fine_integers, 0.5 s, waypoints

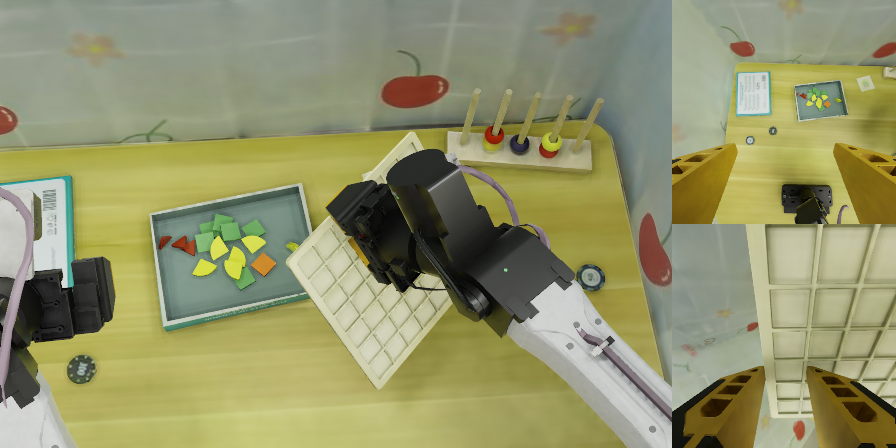R 310 6 270, 52 53 -67, -51 -44 -74, 39. L 243 315 356, 57 0 -82, 1 -100 0, 94. Camera -55 58 1110, 40 -4 -92, -10 -99 0
30985,619,26979,-21338,9425,-3583,3884,24295,31453,35555,29958,161,9442,9400

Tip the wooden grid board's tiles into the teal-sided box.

28576,-1222,24663,-24837,5164,-1500,0,24236,31397,35557,29955,144,9455,9400
